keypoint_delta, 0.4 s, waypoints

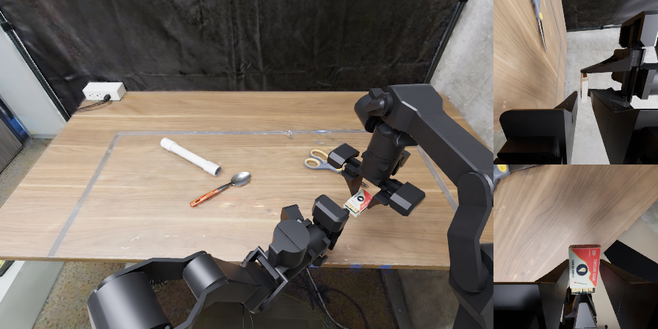R 245 492 353, 0 100 -3, 61 -3 -79, 32. L 197 499 314, 79 5 62, 4 -100 2, 17. Camera 632, -1 73 68, 100 2 0

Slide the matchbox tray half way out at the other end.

R500500500504500494496500506 L498490498501495500501504500
